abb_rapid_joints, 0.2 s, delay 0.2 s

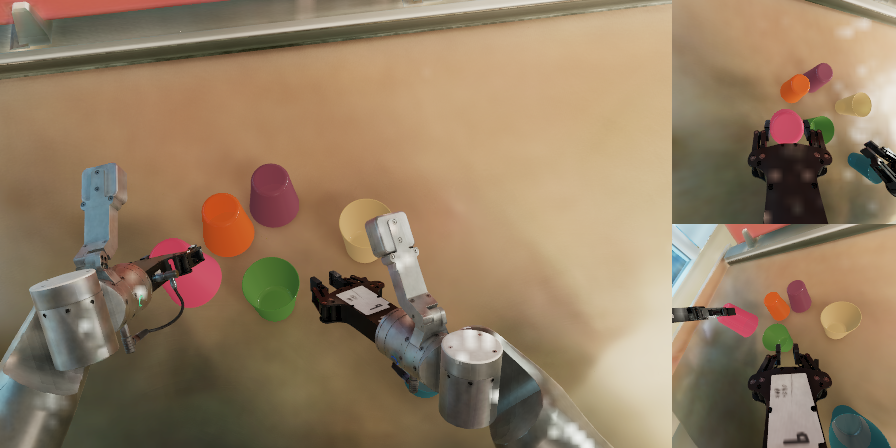R joints 22 21 -36 -113 79 44 -48, 490 -10 154, 70 45 -55, 29 -89 -36, 22. L joints -44 38 36 -97 -118 51 67, 553 185 164, 57 -19 -80, -2 -98 21, 57. Camera 177 32 974, 43 -7 -90, -16 -99 0
T_ROB_R: MoveAbsJ [21.5,20.9,-35.6,-113.4,78.7,44.1,-47.7], vmax, fine, tool0;
T_ROB_R: g_MoveTo 21.8;
T_ROB_L: MoveAbsJ [-44.1,38.0,36.1,-96.9,-118.3,51.2,67.2], vmax, fine, tool0;
T_ROB_L: g_MoveTo 56.9;

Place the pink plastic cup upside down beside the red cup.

T_ROB_R: MoveAbsJ [31.9,8.5,-43.4,-97.7,77.9,50.2,-62.0], vmax, fine, tool0;
T_ROB_L: MoveAbsJ [-49.5,33.0,47.8,-84.9,-102.7,50.9,61.2], vmax, fine, tool0;
T_ROB_L: g_MoveTo 42.0;
